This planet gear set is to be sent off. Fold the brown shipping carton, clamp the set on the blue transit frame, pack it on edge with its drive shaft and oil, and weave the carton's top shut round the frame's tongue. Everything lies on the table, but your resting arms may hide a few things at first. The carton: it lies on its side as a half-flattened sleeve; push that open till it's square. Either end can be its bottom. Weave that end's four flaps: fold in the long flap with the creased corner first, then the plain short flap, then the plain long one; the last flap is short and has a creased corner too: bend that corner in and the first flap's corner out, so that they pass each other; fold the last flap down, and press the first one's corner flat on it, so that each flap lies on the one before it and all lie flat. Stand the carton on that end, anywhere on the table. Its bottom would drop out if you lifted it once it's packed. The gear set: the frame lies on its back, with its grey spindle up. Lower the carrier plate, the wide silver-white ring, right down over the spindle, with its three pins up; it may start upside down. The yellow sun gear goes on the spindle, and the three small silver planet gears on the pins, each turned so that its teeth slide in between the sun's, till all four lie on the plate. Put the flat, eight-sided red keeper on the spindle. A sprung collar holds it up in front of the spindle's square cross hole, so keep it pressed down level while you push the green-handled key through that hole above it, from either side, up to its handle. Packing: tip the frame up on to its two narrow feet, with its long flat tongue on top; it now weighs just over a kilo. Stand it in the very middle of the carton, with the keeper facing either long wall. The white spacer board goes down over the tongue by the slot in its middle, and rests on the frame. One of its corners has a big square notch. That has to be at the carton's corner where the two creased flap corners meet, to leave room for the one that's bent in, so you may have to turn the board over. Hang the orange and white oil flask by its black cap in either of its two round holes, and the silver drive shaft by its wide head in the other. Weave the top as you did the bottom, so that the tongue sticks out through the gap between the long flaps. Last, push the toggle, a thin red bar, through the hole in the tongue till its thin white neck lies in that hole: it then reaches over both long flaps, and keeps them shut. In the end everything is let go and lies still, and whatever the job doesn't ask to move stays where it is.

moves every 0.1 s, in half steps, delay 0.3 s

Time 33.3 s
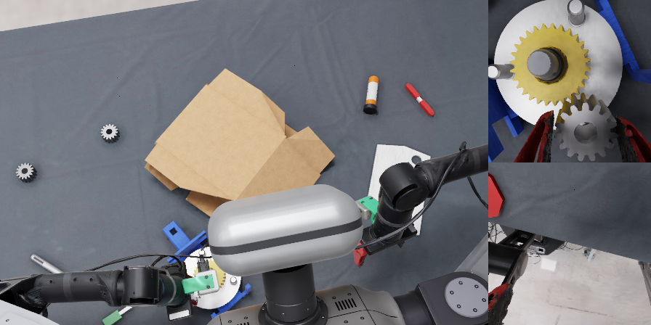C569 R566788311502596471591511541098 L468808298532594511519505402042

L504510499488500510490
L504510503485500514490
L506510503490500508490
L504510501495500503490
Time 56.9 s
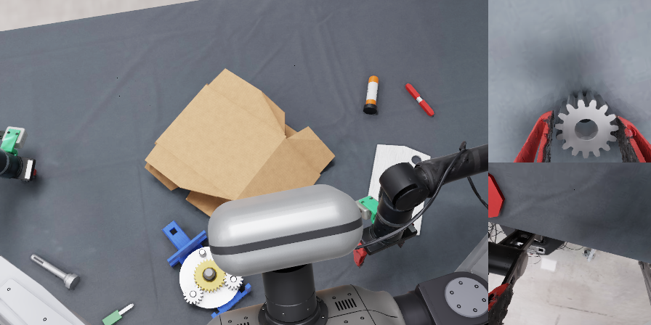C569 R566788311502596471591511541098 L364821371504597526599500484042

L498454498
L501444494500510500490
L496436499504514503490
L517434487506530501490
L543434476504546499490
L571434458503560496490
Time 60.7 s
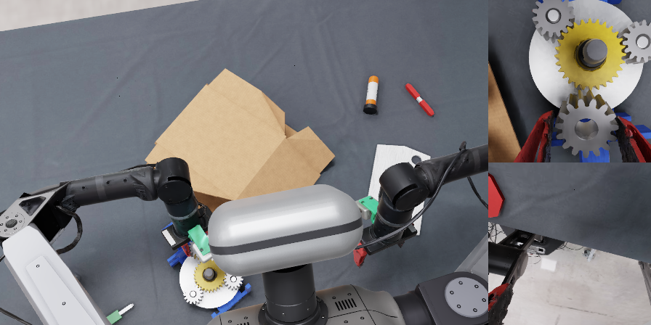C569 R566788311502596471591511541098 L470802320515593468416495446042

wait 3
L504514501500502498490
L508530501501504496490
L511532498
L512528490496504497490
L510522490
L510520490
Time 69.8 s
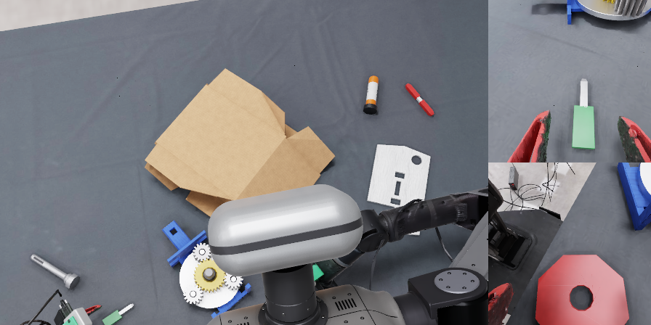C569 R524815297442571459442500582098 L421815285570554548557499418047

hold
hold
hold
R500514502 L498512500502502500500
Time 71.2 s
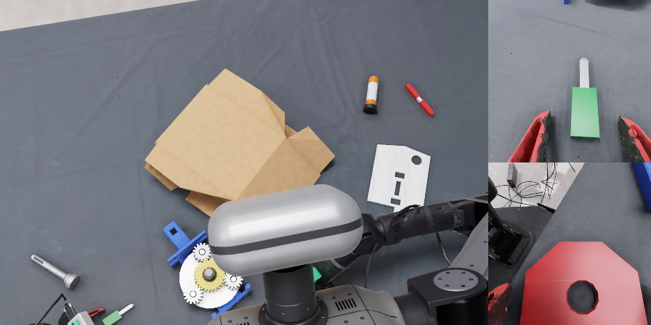C569 R524824297442570459442499581098 L421824284570553547556500417047

R500500502500500500460 L498500500500500500482
R500500502500500500460 L500500500500500500482
R500502502500500500460 L500500500500500500482
hold
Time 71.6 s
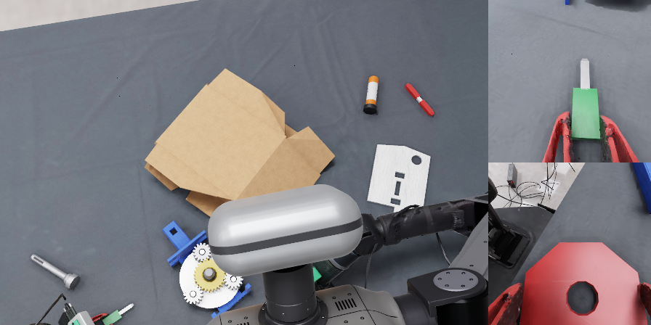C569 R524824297442570459442499581082 L421824284570553547556500417019

hold
hold
hold
R502474502 L500476502
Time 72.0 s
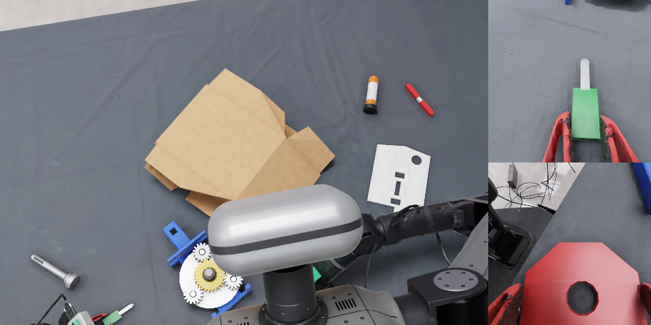C569 R524823297442570459442500581082 L421824284570553547556500417019

R504448503500500498490 L500454502
R489422502 L506448503
R480418500502496500490 L507456505501498504490
R457424502502494502490 L542460504502494502490
R441430501501492504490 L573460503500492502490
R411440506502490502490 L604454499497492495490
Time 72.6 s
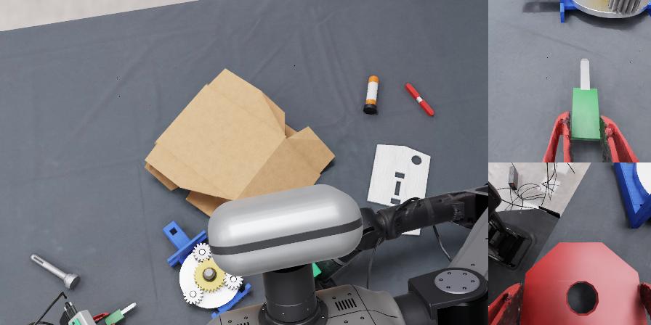C569 R522812298443571459442501582082 L424816284571553547556498417019

R393446508502492502490 L618450498497492493490
R374454511501490504490 L604458497495492493490
R373462507502490502490 L594464497493492493490
R373472505502490502490 L577478502493494493490
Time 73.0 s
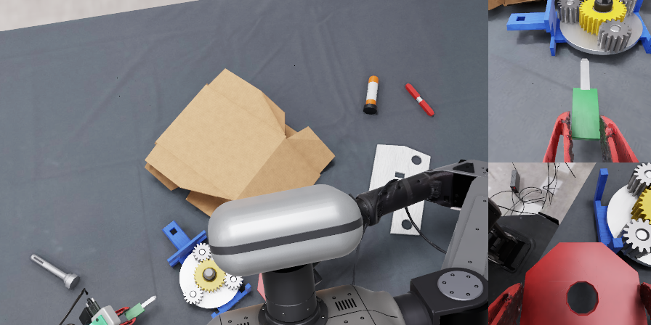C569 R511802300445572458440501580082 L438809286567553552560503420019

R376476501499488504490 L559492509495496493490
R409486499500490502490 L532504514497498495490
R439490499502492502490 L514510515500498500490
R474506497500496502490 L504508513
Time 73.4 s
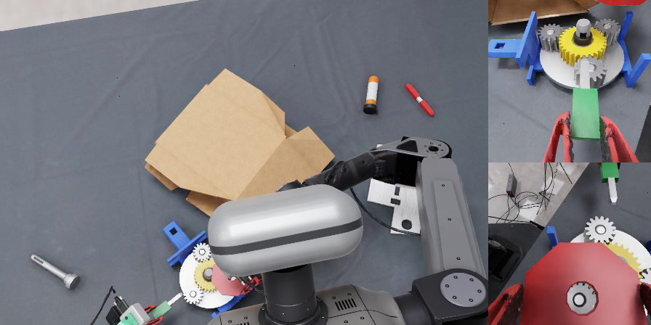C569 R484797304447572455436501577082 L453804287566553553563500422019

R491520502 L504504513
R502520502498502500490 L500502510
R503516505498504500490 L501500508
R503510507 L499500504
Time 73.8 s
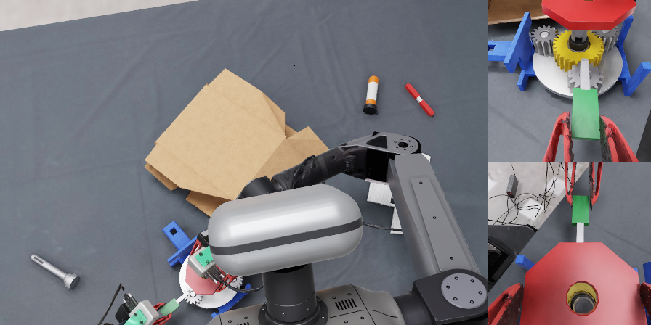C569 R476798304448572454433499574082 L455806288566553553563499423019

R505508505
R504504501 L499500504
hold
hold
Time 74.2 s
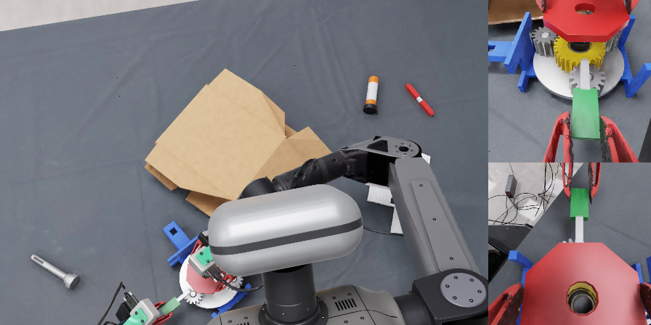C569 R476800305448572454434500575082 L455806288566553553563499423019

hold
hold
hold
hold
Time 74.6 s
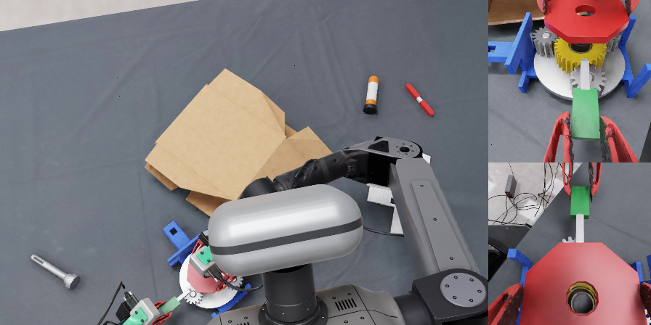C569 R476801306447571454435500576082 L455806289566553554563500423019

hold
R502506502500500502490
R503510505501500504490
R505514507
R505516507500502502490
R501510504
R502504502
R500508502
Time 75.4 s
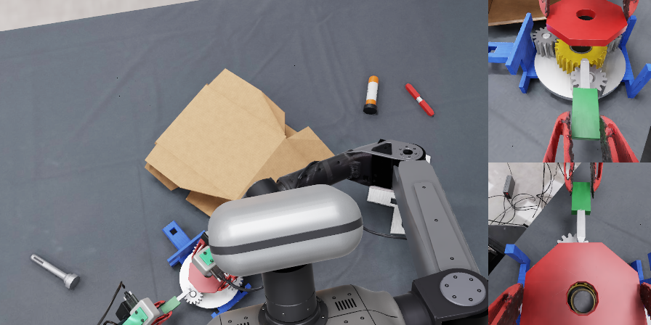C569 R477802306445570454434498575082 L455806289566553554563500423019

R500514502
R500518500
R500518500
R500512500
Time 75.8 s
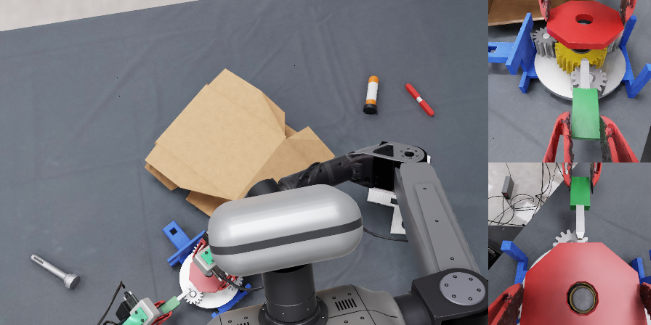C569 R477804306445570454434498576082 L455806289566553554563500423019

R500504498
hold
hold
R498512500
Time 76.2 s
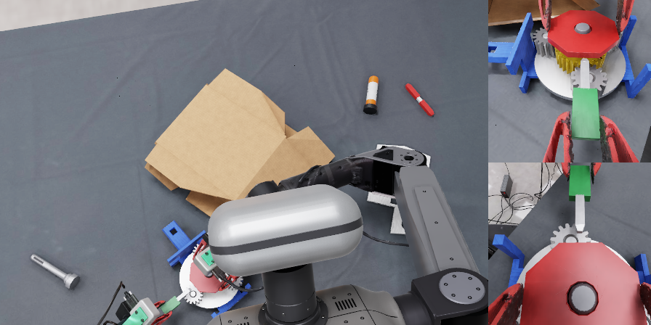C569 R477807307445570455435498576082 L455806289566553554563500423019

R498524498
R499532496
R498532498500498500490
R500524498
R500514498
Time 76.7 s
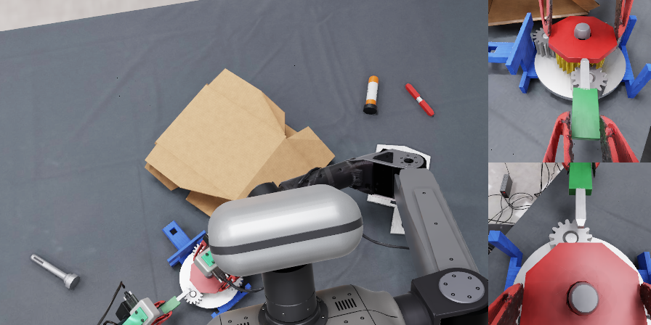C569 R477809307445570455435498576082 L455806289566553554563500423019

R500512498
R500512498
R500512498
R498512498
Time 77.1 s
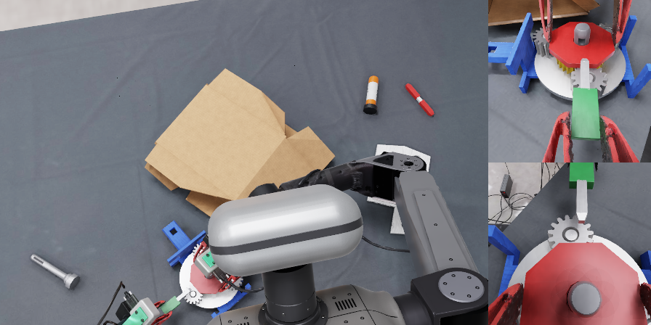C569 R477811307444569454434497575082 L455806289566553554563500423020

R500512498
R500512498
R500512498 L510508512
R500512498 L520514522
R500512498 L530512526
R500512498 L530506524
R500512498 L527504521
R500512498 L523504519
R498512498 L514502511
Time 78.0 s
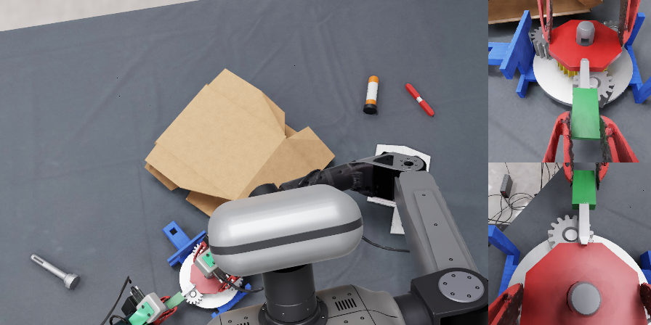C569 R477811307444569454434497575082 L458809293565554554563500423019

R500512498 L505500505
R500512498
R500512498
R500512498
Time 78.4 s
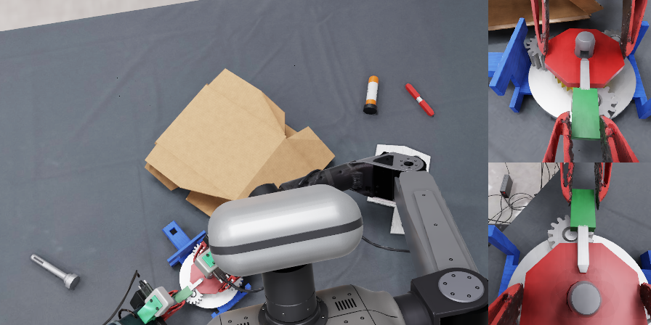C569 R477811307444569454434497575082 L461809295566553554563500423019

R500512498
R500512498
R500512498
R500512498 L504502503
R500512498 L509504506
R500512498 L513502508
R500512498 L515500509
R500512498 L515500509
R500512498 L515500509
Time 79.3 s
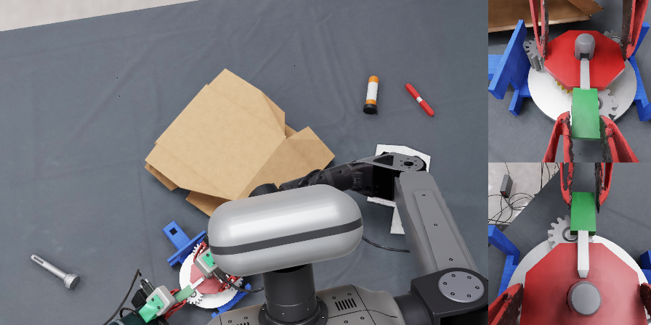C569 R477811307444569454434497575082 L462809296566553554563500422019

R500512498 L509502506
R500512498 L506502503
R500512498
R500512498
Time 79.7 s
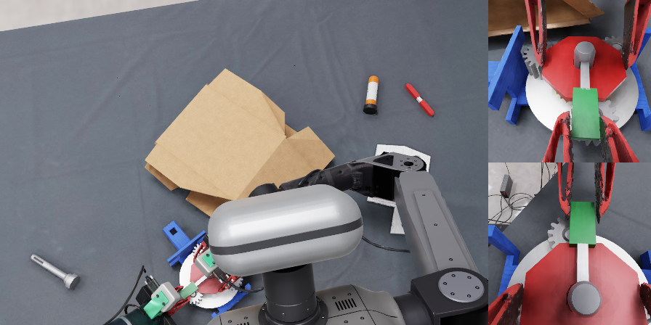C569 R477811307444569454434497575082 L464809297566553554563500423020

R500512498
R500512498
R500512498
R500512498
R500512498 L509500508
R500512498 L519498516
R500512498 L523498520
R500512498 L525496521
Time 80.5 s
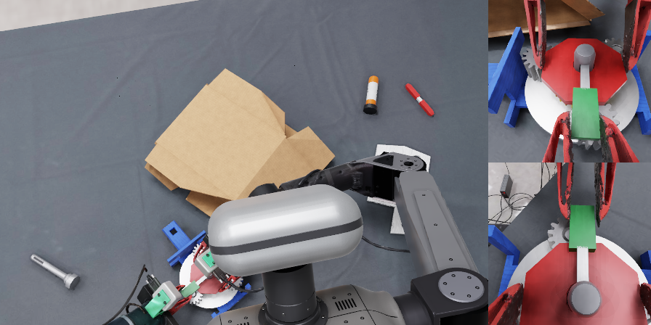C569 R477811307444569454434497575082 L465809298566553554563500422020

R500512498 L521498518
R500512498 L518498513
R500512498 L511498508
R500512498 L507498505
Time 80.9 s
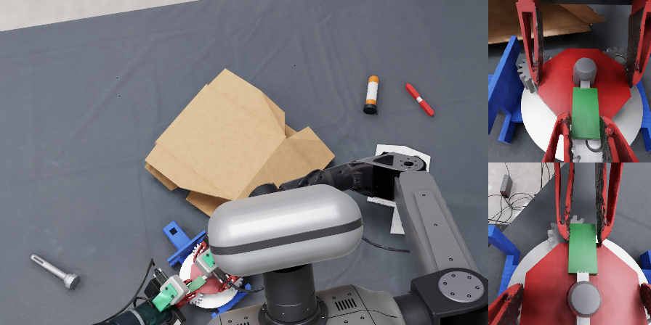C569 R477811307444569454434497575082 L469809301566553554563500423020

R500512498 L507498505
R500512498 L507498503
R500512498 L507498505
R500512498 L507500505
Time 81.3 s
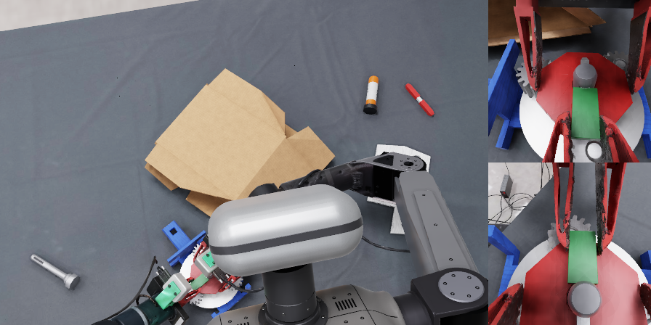C569 R477811307444569454434497575082 L469809301565553554564500423020

R500512498 L507500505
R500512498 L507498503
R500504498500500498514 L507498505500502500514
R503494496500500498512 L507498505500502498514
R503494496500500498510 L507496505502500498511
R500496498
hold
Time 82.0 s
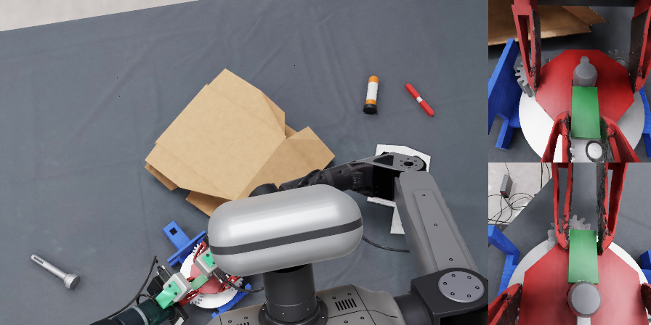C569 R477811307445570454434497575092 L470809302566553553563499422031

hold
hold
hold
hold
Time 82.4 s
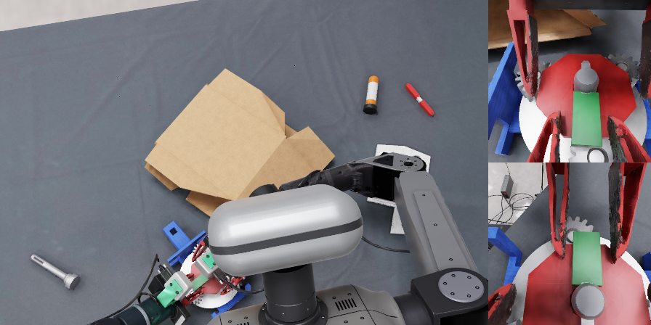C569 R477811306445570454434498575092 L470809302566553554563500423032

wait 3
R509476508 L490478490
R517452515 L479454482
R521438520496504501460 L467450480498500498493
R522444522490508498460 L463456483496498497493
R522452522480512498471 L457468492492492490495
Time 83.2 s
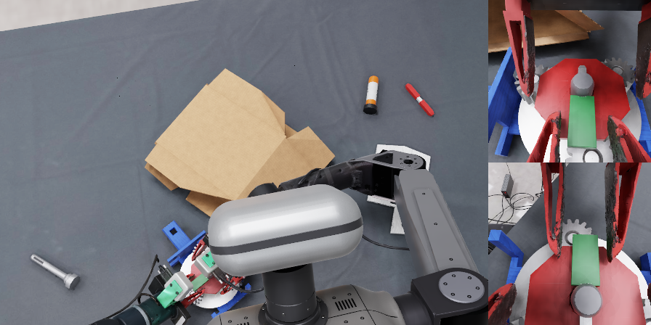C569 R478806307445570454434498575092 L470804301566552554563500422032

R520460524472518499490 L453478499489490482500
R537464540464524497500 L444486518488490477500
R553462553460528497500 L439488533484488475500
R569466576460530495500 L435490567485486471500
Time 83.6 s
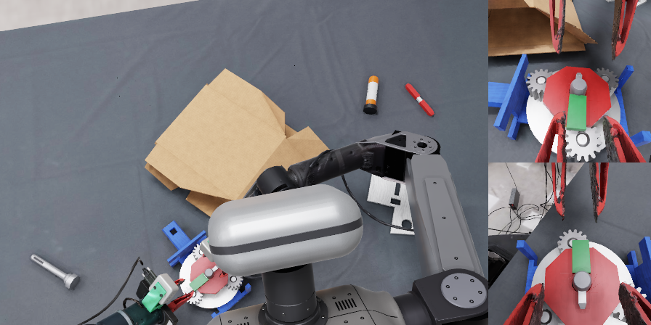C569 R482795310442564449439509579051 L465796298570548553566487426025

R580472582460530495500 L442494583490484476500
R552488559476520496500 L455498569495494481500
R563490565476520496500 L458502592495496475500
R582480572464522497500 L451510621488492465500
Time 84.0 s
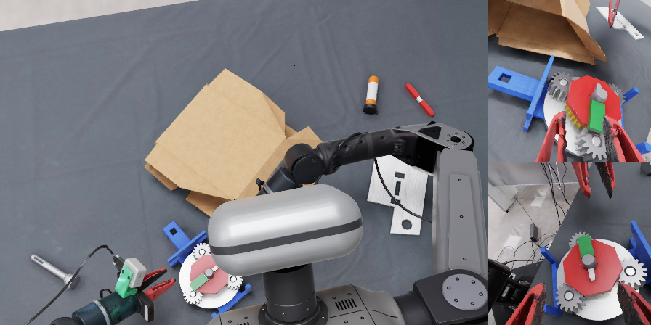C569 R493787319435549442453535581051 L454795307572540556569462438025

R607486601458530494500 L447518653485490459500
R612492608461530493500 L452524670485492461500
R609494602461528493500 L468530669490494468500
R608496599460528495500 L489524657495494473500
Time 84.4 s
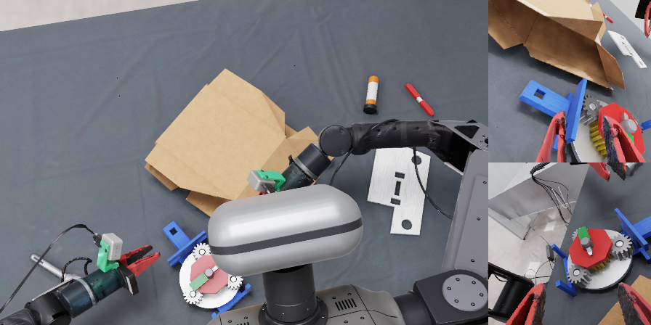C569 R507783333428536441465554576051 L445796323574531559564443449025

R606500599460528495500 L504524629495494475500
R606504597460528495500 L505526615496496479500
R602506594458528496500 L509524591495496481500
R600508594456528496500 L512520576496498487500
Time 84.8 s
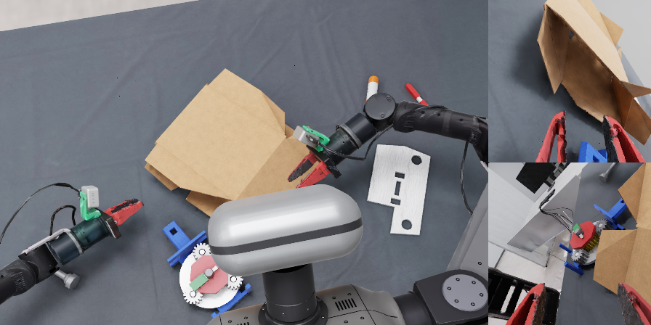C569 R528781352420523445479576562051 L436803351575521563554426460025

R595514591452532493500 L514510543498500491500
R588518586450532495500 L512502521
R566520563454528496500 L509498506
R544522547458526496500
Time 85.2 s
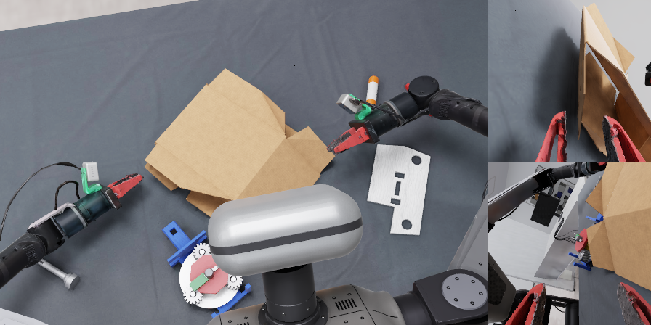C569 R549781371410510457493592538051 L436808365575516564547420464025

R527520527464522497500
R519522518468522496500
R513514506482514499500
R510506500494506499500
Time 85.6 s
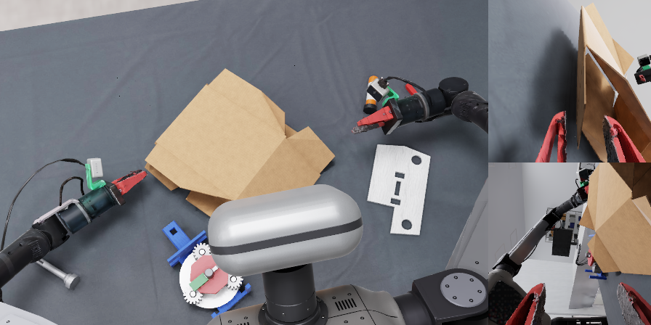C569 R559784382404502472500600508051 L438807365576515563546419463025

R506502501
hold
hold
hold
